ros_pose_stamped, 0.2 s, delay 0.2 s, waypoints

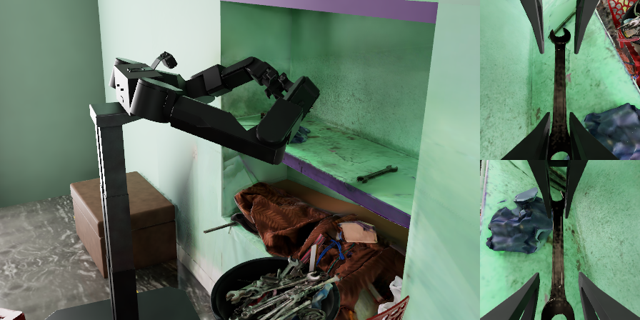R 553 -104 171, 45 73 -51, 76 -2 65, 42. L 558 -7 167, 41 -76 -51, -77 2 -64, 20. Camera -327 -1708 626, 35 87 -34, 93 -37 0
right_pose: {position: {x: 0.5531, y: -0.1044, z: 0.1711}, orientation: {x: -0.515, y: -0.700, z: -0.493, w: 0.040}}
right_gripper: {position: 0.0424}
left_pose: {position: {x: 0.5580, y: -0.0069, z: 0.1667}, orientation: {x: 0.498, y: -0.712, z: 0.491, w: 0.058}}
left_gripper: {position: 0.0205}

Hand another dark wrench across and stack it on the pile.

right_pose: {position: {x: 0.5539, y: -0.1044, z: 0.1696}, orientation: {x: -0.517, y: -0.699, z: -0.493, w: 0.041}}
right_gripper: {position: 0.0392}
left_gripper: {position: 0.0000}
